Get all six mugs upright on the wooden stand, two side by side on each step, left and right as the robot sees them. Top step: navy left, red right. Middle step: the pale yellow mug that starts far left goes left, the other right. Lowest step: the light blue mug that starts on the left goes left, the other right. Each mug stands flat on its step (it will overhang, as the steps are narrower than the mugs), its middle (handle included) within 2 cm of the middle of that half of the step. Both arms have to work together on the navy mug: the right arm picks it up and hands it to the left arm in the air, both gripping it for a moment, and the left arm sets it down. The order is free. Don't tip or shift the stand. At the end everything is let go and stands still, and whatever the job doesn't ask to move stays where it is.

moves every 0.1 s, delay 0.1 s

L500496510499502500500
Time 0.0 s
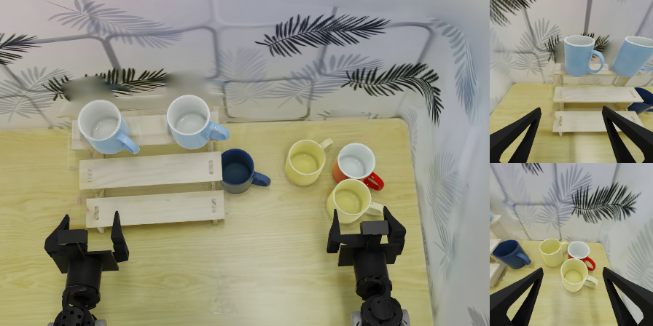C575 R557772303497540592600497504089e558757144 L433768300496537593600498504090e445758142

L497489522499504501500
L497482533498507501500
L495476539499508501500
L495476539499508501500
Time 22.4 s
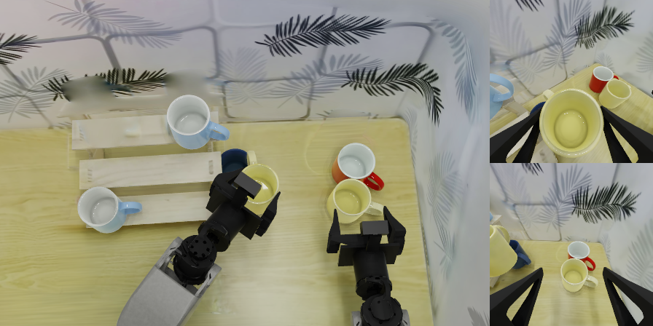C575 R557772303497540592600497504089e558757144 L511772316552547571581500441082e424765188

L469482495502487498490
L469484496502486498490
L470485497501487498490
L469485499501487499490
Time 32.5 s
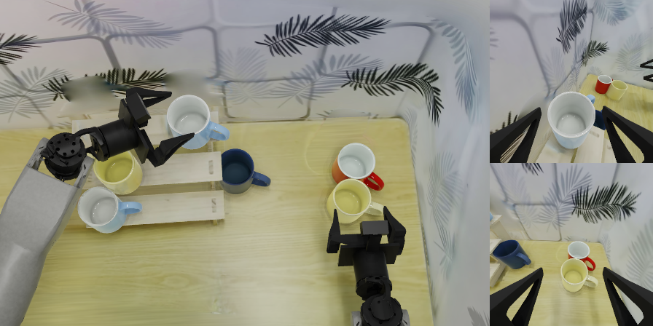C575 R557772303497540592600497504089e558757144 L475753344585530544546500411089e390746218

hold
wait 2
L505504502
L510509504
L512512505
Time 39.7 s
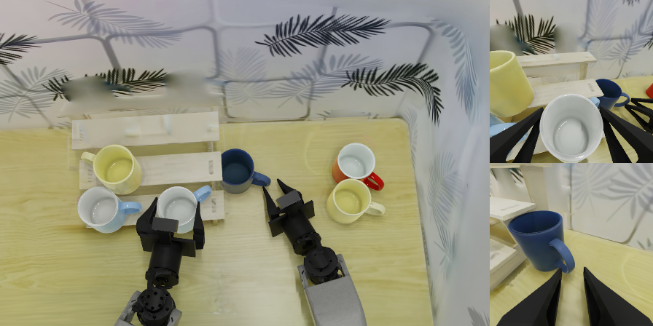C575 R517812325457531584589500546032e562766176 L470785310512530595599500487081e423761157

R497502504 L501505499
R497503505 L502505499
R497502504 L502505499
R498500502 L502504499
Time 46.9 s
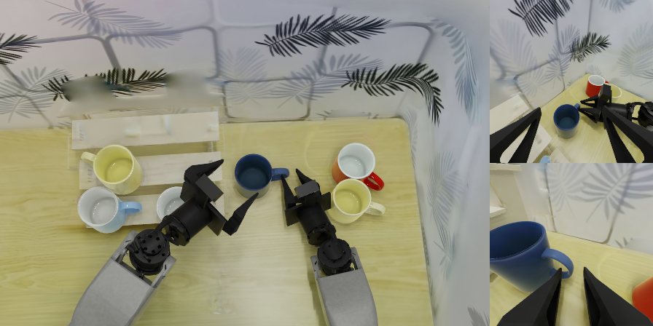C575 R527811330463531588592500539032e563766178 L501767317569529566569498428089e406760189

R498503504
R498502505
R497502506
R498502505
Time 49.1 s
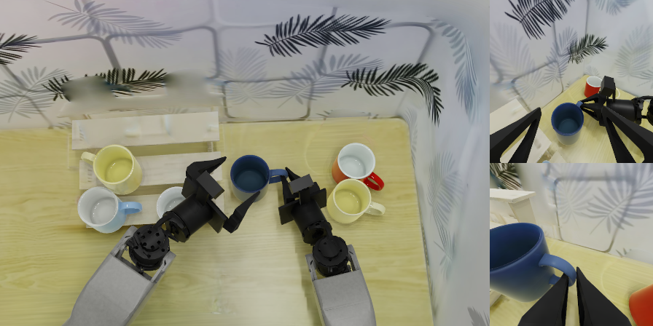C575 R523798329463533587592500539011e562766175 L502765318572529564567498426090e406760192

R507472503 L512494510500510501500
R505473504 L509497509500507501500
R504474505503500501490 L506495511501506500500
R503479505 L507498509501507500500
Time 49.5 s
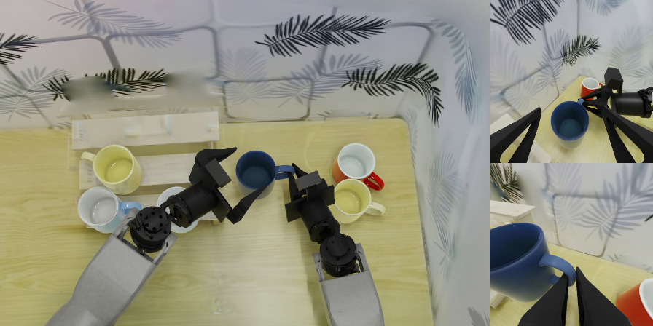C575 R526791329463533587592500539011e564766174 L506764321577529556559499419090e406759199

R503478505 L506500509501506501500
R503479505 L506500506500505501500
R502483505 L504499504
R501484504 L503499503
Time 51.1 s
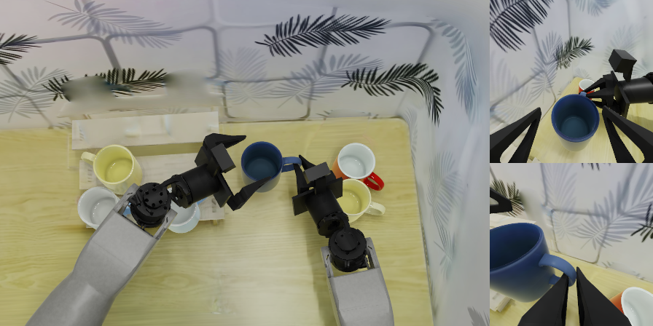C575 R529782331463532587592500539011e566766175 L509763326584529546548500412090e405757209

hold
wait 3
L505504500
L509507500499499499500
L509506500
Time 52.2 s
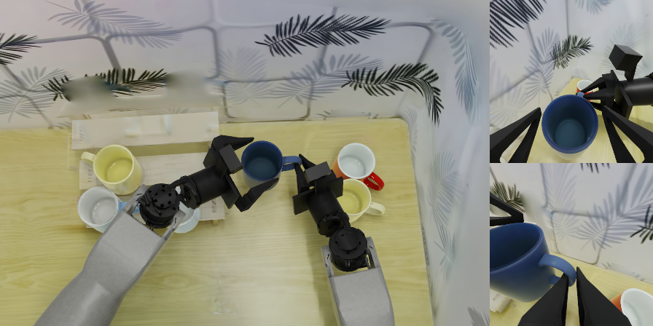C575 R529781331463532587592500539011e566766176 L513766325584528545548498412090e408758209

L504505503
L504504504
L502503504500500501476
L500500502500500500476
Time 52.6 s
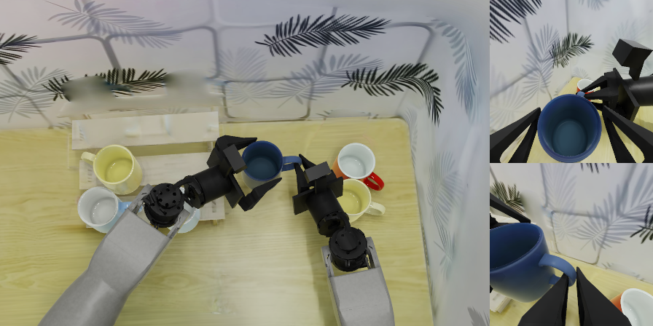C575 R529781331463532587592500539011e566766176 L515769326584529545548498412090e410759210

L500499500500500500485
L499500500500500500485
L499500500500500500485
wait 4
R499501500500500500523
R499501500500500500523
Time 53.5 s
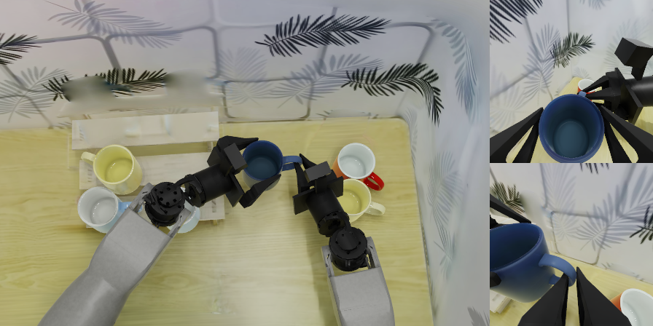C575 R529780331463531587592500539013e566766176 L515769327584529546548498412082e410758210

R501501500499500500518
R502504499 L501498501
R501503499 L501497501
R501503500 L501497501
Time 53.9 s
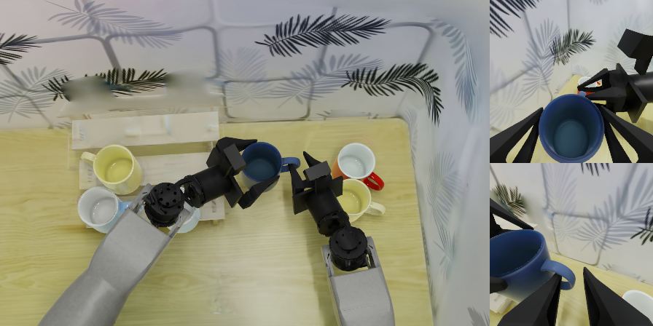C575 R528780331462531587592501539032e566766176 L514771327584530545548498412082e410758210

R501502500 L501498500
R504498490 L501498501
R507495481 L501498501
R517500475499503499500 L500499500
R524509473497505499500
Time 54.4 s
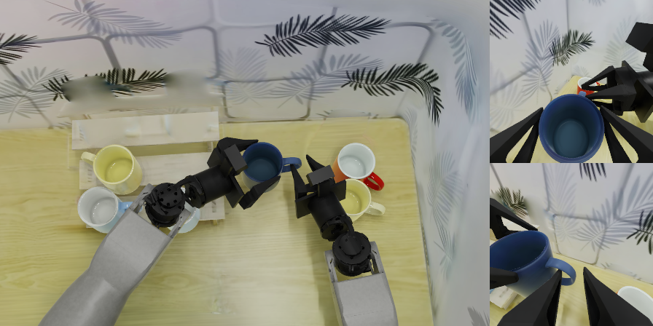C575 R530777327463531588592500539032e567765172 L515771326584530545548498412082e410758210

R526515477496506499540 L497490501
R525519482495506499540 L495482501
R523518487496506499540 L482476501501496500490
R522517488496506499525 L470477502501493500490
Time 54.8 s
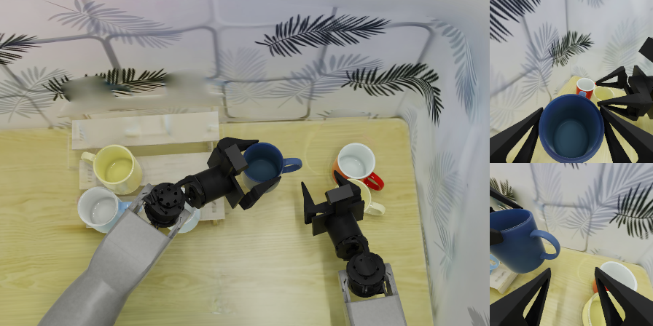C575 R541782320471535589595500531071e568763163 L514767326584530546548498413082e409758210

R514513491497504499513 L474487500500494500490
R508511493497503500500 L473494500499494501490
R506509494498502500500 L470491500499493500490
R506508495498502500500 L468482501500493499490
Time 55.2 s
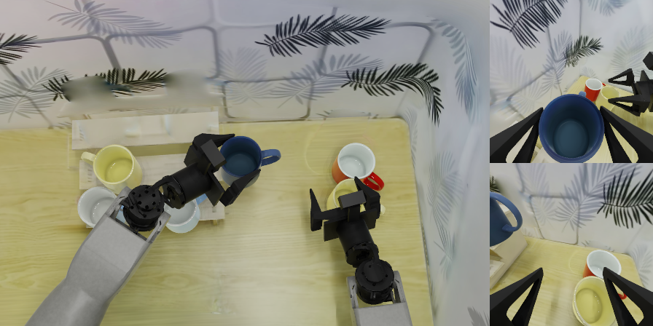C575 R547785318476537590597499526089e568762160 L503761327579531553556498417082e404757206

R507508494 L465483505500493500490
R508508494498502500500 L464486506500493500490
R508508494498502500500 L465487506500492500490
R507508494498502500500 L466488506500492500490e495499489
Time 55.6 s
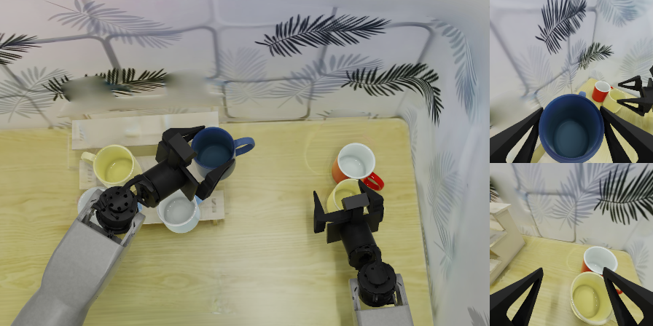C575 R549786317478538590597500524089e568762159 L492754329574530560563498423082e400756202

R508508495498503500500 L467488506500493500490
R508509495498503500500 L467488507500492500490
R507509494498502500500 L468488508499492500490
R507509494497502500500 L467489508499493500490
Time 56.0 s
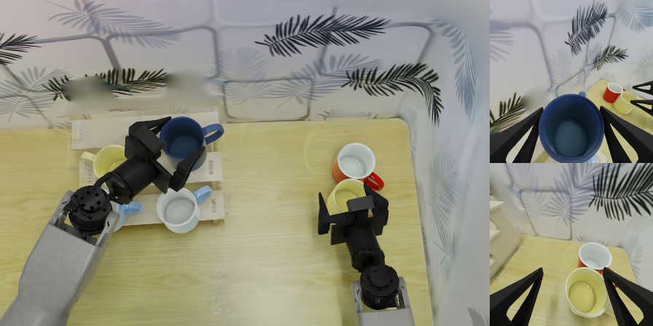C575 R552788316481539590598500521089e567761158 L476749333566530569573498432082e398756198

R508508494498502500500 L465490510500492500490
R507508494498502500500 L463491511501492500490
R507509494498502500500 L465493510500492500490
R507509494498502500500 L466494510499492500490
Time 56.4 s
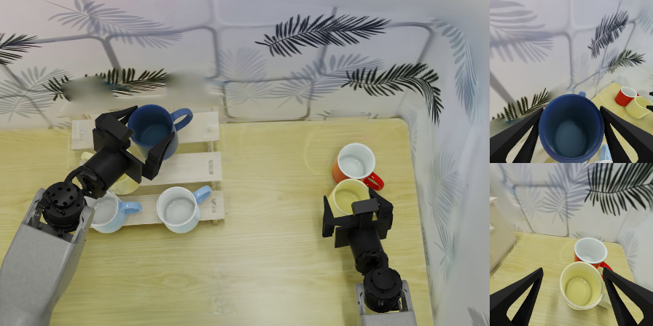C575 R554789315483541590598500519089e567761157 L464745337558530576579499439082e396755197

R507508495498502500500 L464496511500492501490
R507508495498502500500 L463497511500492501490
R507508495498502500500 L463499511500492500490
R504507495 L477501507500495500490e502501498
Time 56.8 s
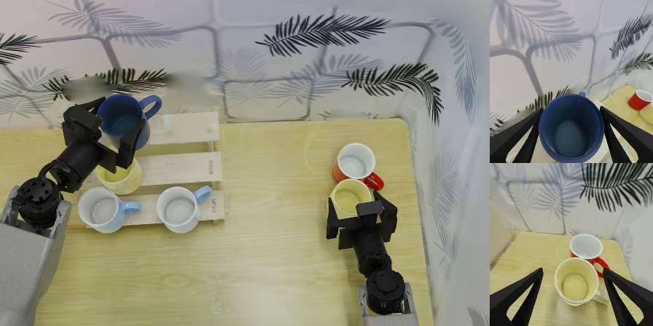C575 R557791314486542590599500516089e567761156 L449743342548531582586499449082e395754196

R502505496 L481503506500496500490
R500504497 L481504506500495500490
R500504497 L480504506500495500490
R500504497 L482503505500496500490
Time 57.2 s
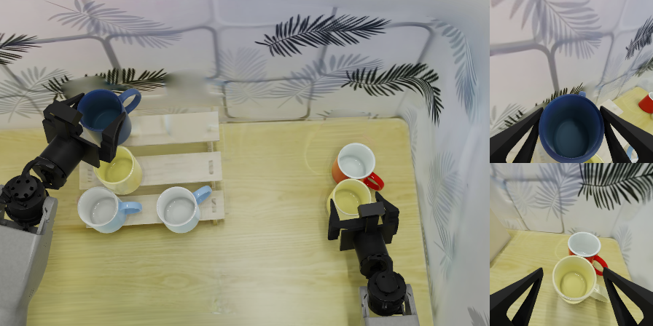C575 R558792313486543589599500515089e566761156 L440744345543531585589499455082e395754196

R500504498 L486502504500497500490
R500503498 L490500503
R500502499 L492500503
L492501503501498500490
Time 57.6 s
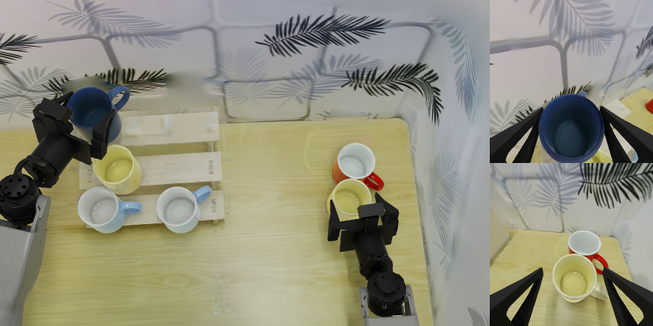C575 R558792313486543589599500515089e566761155 L436745346540532586591499458082e395754196

L490501503
L490501503500498500490
L490502503500498500490
L492501502
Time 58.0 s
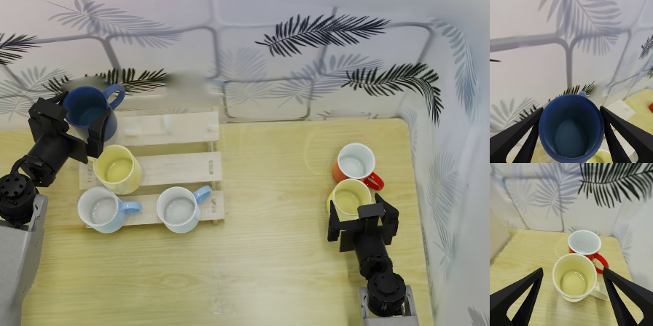C575 R558793312486543589599500515089e566761155 L434746347538532587592499460082e395754196

L494500501
L496499501
L497499501
L497499501
L497498501
L498498501
L498499501
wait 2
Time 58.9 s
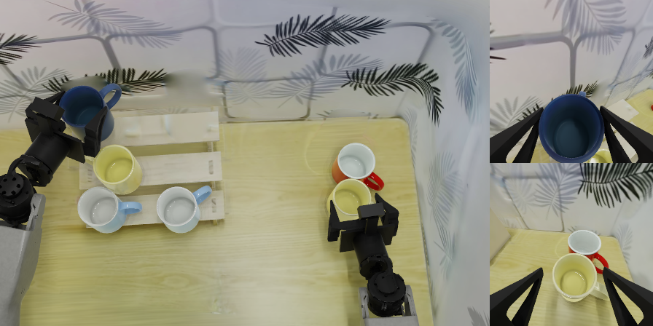C575 R558793312486543589599500515089e566761155 L432746347537532587592499461082e395754195

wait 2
R500507503 L500506500
R500515507 L500513499
R500516511 L501520498
R499509514 L503523497
R497504511 L503517498
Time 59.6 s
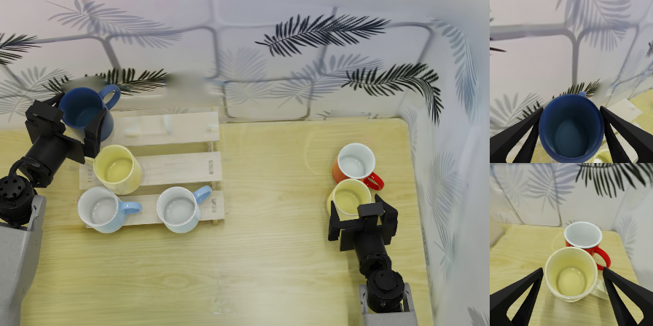C575 R560799313487545588599500514089e566761157 L431749348537530588592499461082e395754195

R498501508 L502513498
R499501506 L501510498
R499502505 L501511497
R499500505 L502510497
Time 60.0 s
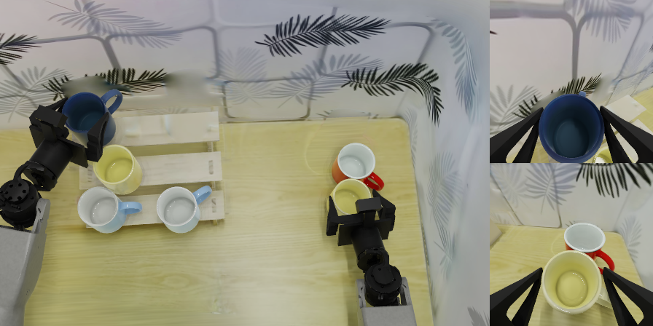C575 R559801316487545589599501514089e566762160 L431754347537531588592499462082e395755193

R499498504 L503509498
R500497503 L503509499
R500497502 L503509499
R500498502 L502508498
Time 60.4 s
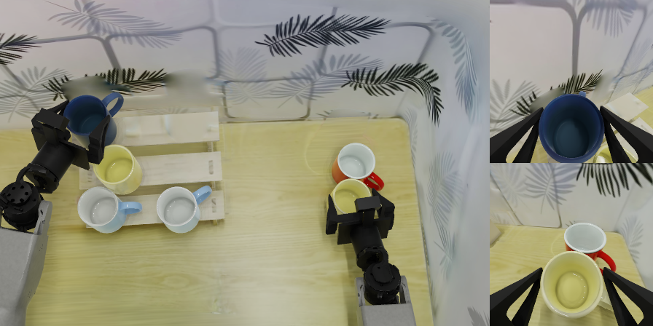C575 R559801317487544589599501514089e565762161 L431757347537531588592499462082e396755192

R499498502 L503507498
L503505499
L503504499
L503502499
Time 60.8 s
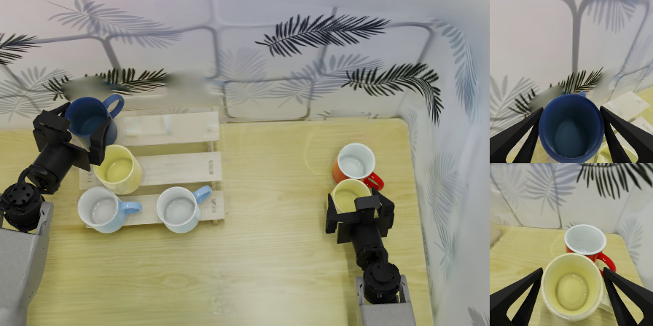C575 R558801318487544589599500514089e565762161 L431759347537531588592499462082e396755192

L502502499
L502502499
L502502499
L502501499
hold
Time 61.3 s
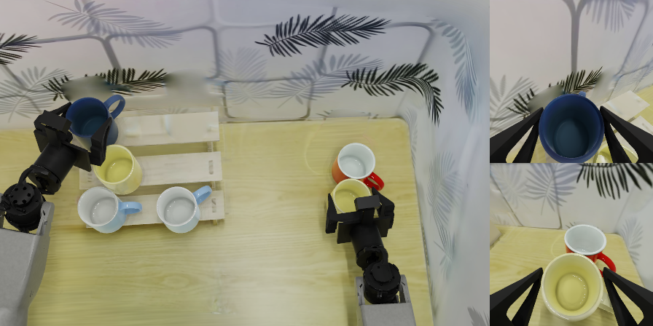C575 R558801318487544589599500514089e565762161 L431759347537531588592499461082e396755192

hold
R500500500500500500476 L500501499500500500514
R500500500500500500476 L501501499500500500510
R501500500500500500486 L501501499500500500508
R501500500500500500485 L499504500
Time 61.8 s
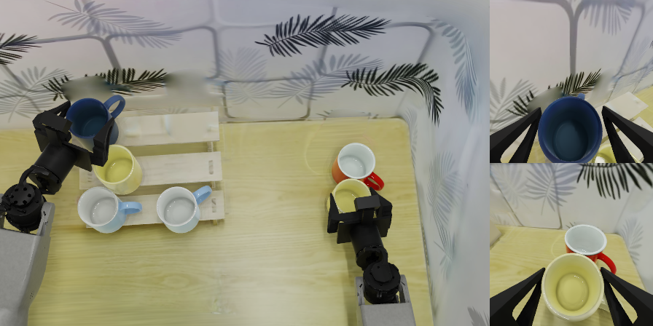C575 R558800318487544589599500514081e565762161 L432758347537530588592499461089e396755192

R501500500500500500485 L498505500
L499503500
R498491500 L498495496
R495483500 L497488493
R482479501500497500490 L495484489500498500500
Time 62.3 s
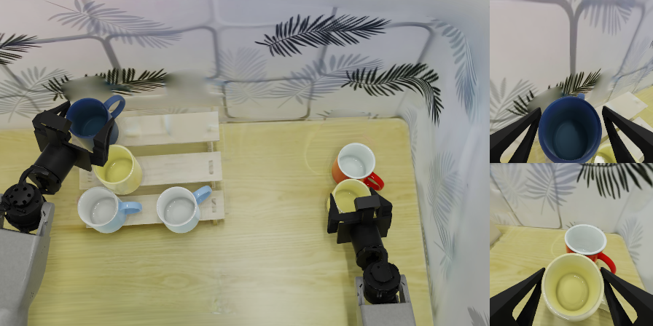C575 R558800317487545588599500514081e565762161 L432756346537530588592499461089e396755192

R470477504502494500490 L496486486
R471480505502494500490 L497493487499498500500
R473479506502494500490 L497499488
R472477506502494500490 L497500488499497500500
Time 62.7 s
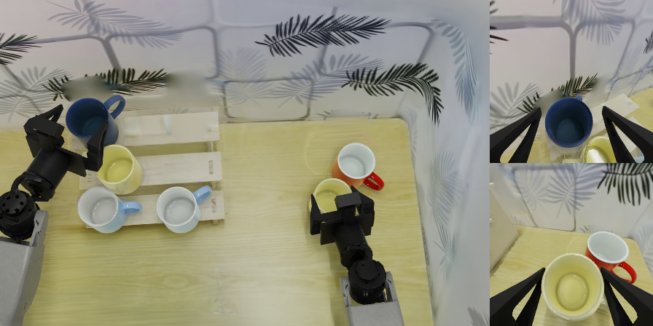C575 R546796317481546586598501521081e565763161 L431751342535530589593499463089e395755188

R469474507503493500490 L497500488500497500500
R479479507503495500490 L499501491
R479479507502495501490 L498501491499498500500
R474478506502495500490 L497499490500497500500
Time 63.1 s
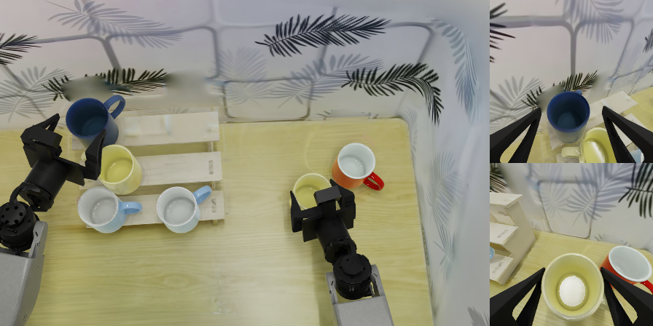C575 R536790318474546585596502529081e564763164 L430751338533530590594500466089e395755184

R469472507503494500490 L497498489500497500500
R477476507503495501490 L499502492
R479478507502495501490 L500502493499499499500
R476478507501495500490 L498500492500498500500
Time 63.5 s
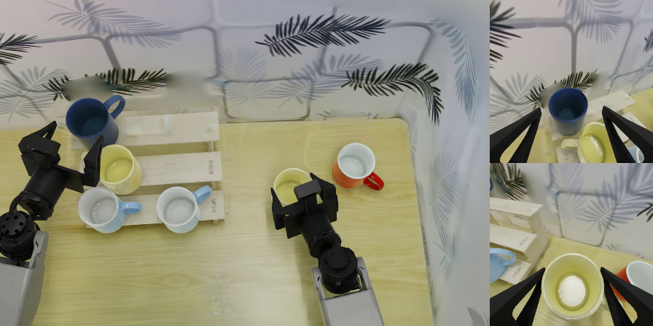C575 R525784319467546583593502536081e564764167 L429750335530530590595500468089e396755180

R470473508502494500490 L497498491500497500500
R478475507503496501490 L499501493
R479476507503496501490 L500502494
R475478506502495500490 L498501493500498500500
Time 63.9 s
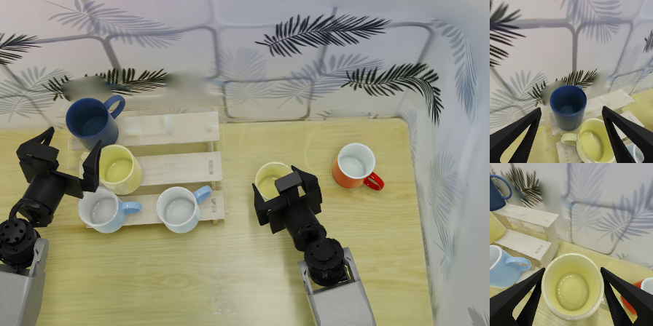C575 R516778320462546580591501542081e564765172 L429749332528530591596500470089e397756177

R469473508502493500490 L498500492
R477476507503495501490 L499502494
R479476508503496501490 L499501495500498499500
R474478507502495501490 L498500494
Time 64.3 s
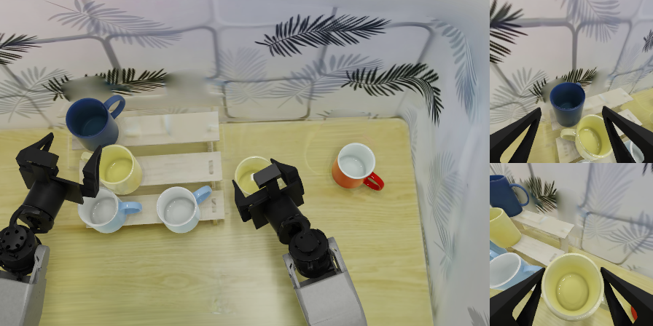C575 R506772322456546577587501549081e563766178 L428750330527530591596500472089e397756174

R468475508502493501490 L499500492500498500500
R476477507503495502490 L499502494
R478480507502496501490 L498500495
R473482507501495500490 L497500494500498500500
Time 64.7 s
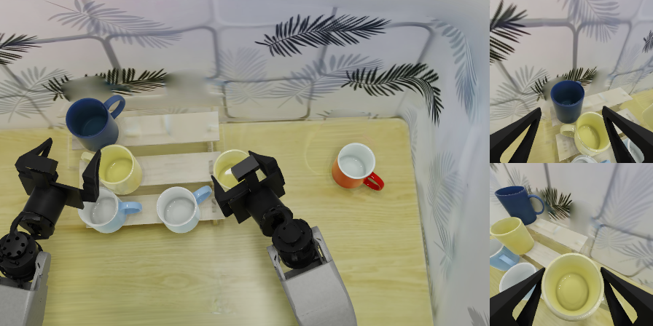C575 R496767323450545574583501555081e561767184 L428749327525530592596499474089e398756172

R466479509502493500490 L497499492e507502491
R474478507503495502490 L499502494
R480484507502496501490 L500502494499498500500
R480490506501496501490 L500501494
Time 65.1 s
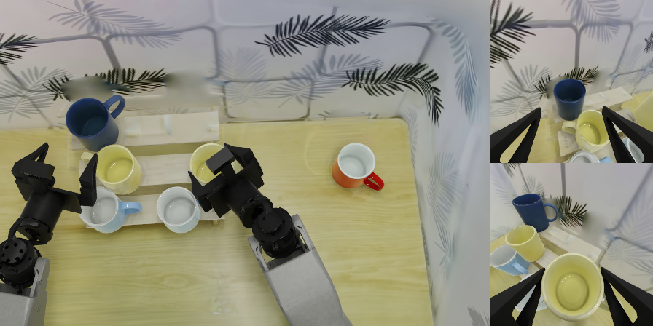C575 R485763325445546570579501562081e559767192 L427749325523530593597500476089e400756169

R480490506502496501490 L499499494
R481487505502496501490 L498501495500498500500
R484487504502497501490 L498501496
R491490504 L500501498
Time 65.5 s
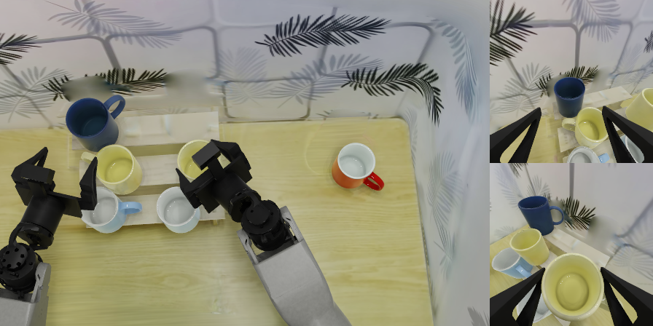C575 R480762326443546568576500565081e557767196 L427749323522530593597500477089e401756168

R492492503
R491493502502498501490
R490493503
R491491504
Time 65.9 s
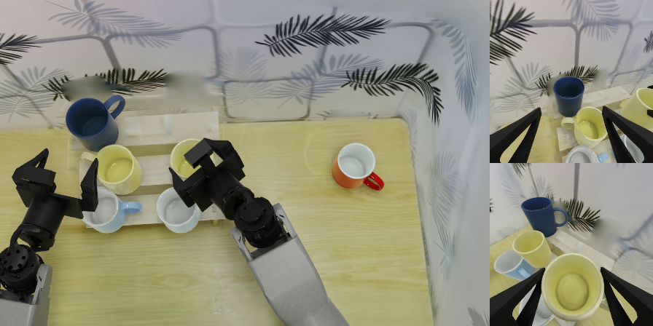C575 R476762327441547566575500566081e556767198 L427749323521530593597500478089e401756167

R491491503502498501490
R491492502501498501490
R495492503
R497492502
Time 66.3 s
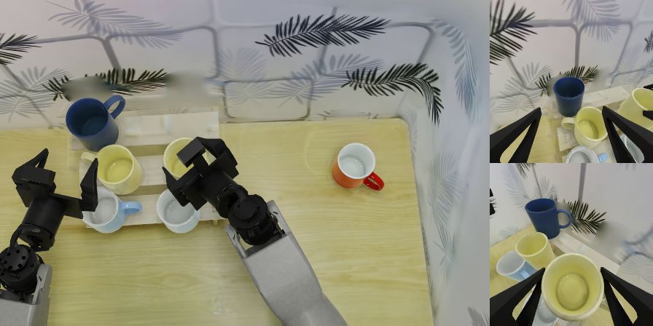C575 R473762327440547565573500568081e555767200 L427749323521530593598500478089e401756167

R498492501
R498493501
R499494501
R499495501
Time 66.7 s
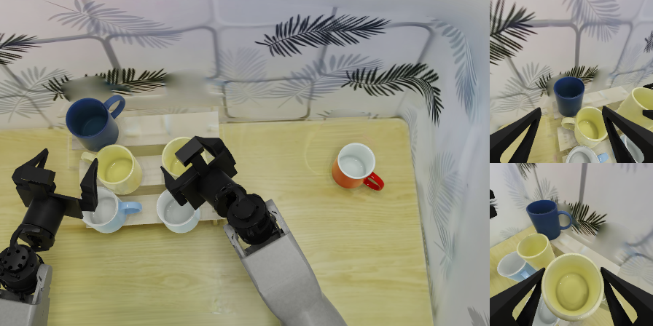C575 R472761327440546565573500568081e555767200 L427749323521530593598500478089e401756167

R500497501
hold
hold
hold
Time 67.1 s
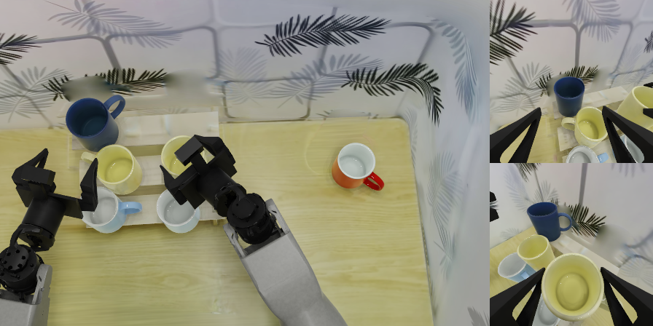C575 R472760327439546565573500568081e555767200 L427749323521530593598500478089e401756167

hold
R497506503
R495512507
R493519507
R492520504
R494513501
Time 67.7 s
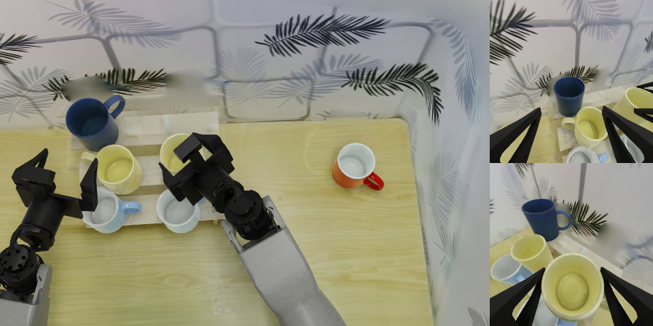C575 R471764330439545565573500568081e554767201 L427749323521530593598500478089e401756167

R495511500
R496511500
R497513500
R498510499
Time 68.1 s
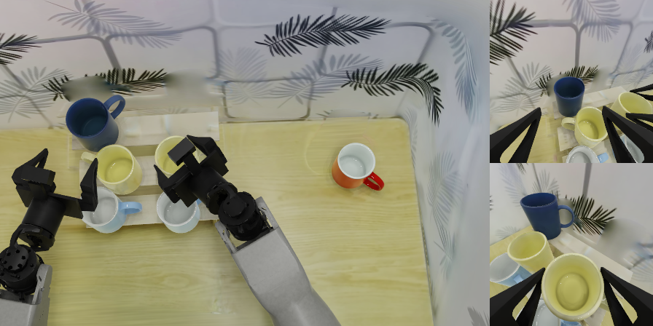C575 R468769330439545565573500568081e552767201 L427749323521530593598500478089e401756167

R499509499
R500509499
R500510499
R500510499
